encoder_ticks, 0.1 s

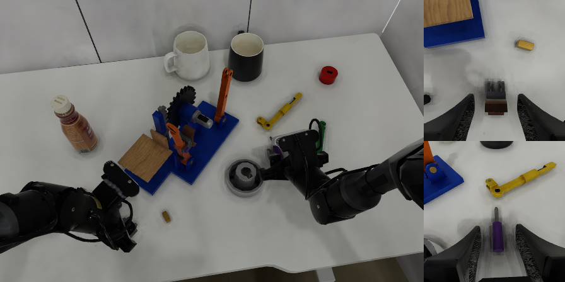R joints 26 116 -31 20 -46 -6, 372 -169 19, 79 16 -59, 21 -98 1, 42. L joints -26 89 -34 -10 24 31, 230 173 45, 16 -19 -97, -75 -67 0, 51. Camera 24 15 687, 50 -4 -86, -8 -100 0
2343,3366,1695,2273,1530,1984,42,1747,3062,1666,1934,2324,2399,51

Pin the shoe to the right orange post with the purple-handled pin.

2343,3366,1695,2273,1530,1985,0,1747,3062,1666,1934,2324,2399,10
